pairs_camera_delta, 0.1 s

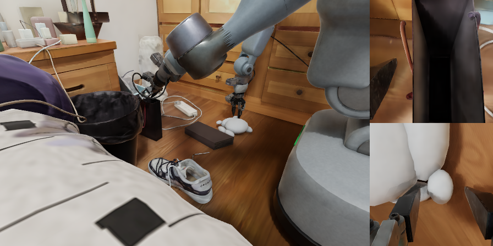R 306 -42 1154, 1 87 50, -42 -45 79, 47. L -196 -112 949, -56 46 69, 55 -42 72, 91. Camera 580, 0 -87 -49

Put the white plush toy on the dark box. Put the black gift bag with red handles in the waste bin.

R: position x=+0 y=+10 z=+4 rotation rx=+0.0 ry=-0.2 rz=+0.3 grip=-43 | L: position x=-10 y=+7 z=+7 rotation rx=-0.5 ry=-0.5 rz=-0.2 grip=-40
